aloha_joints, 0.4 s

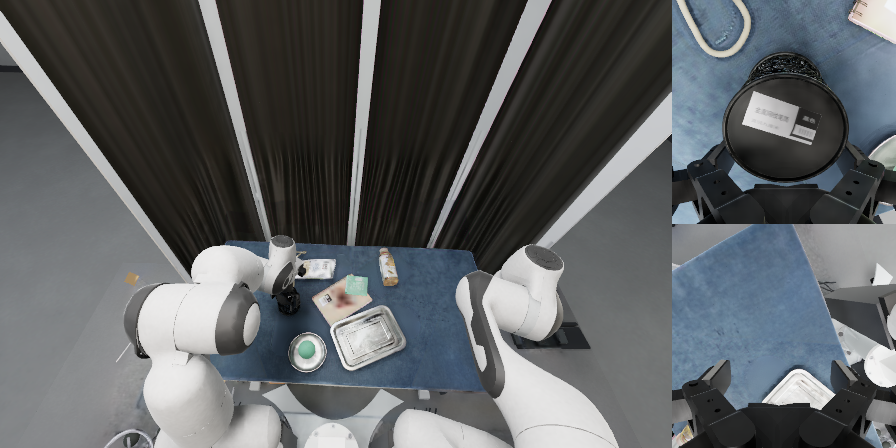R joints -14 -42 -9 -153 -6 112 51, 303 -388 329, 1 0 -100, -91 42 -1, 85. L joints 9 12 -13 -140 12 142 -30, 439 223 79, -16 10 -98, -50 -87 0, 85. Camera -42 9 1133, 64 2 -77, 5 -100 1
[0.156, 0.211, -0.230, -2.449, 0.210, 2.470, -0.520, 1.00, -0.252, -0.732, -0.150, -2.662, -0.106, 1.950, 0.892, 1.00]

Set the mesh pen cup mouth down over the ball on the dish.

[0.149, 0.230, -0.231, -2.421, 0.210, 2.457, -0.526, 0.99, -0.252, -0.732, -0.150, -2.662, -0.106, 1.950, 0.892, 1.00]
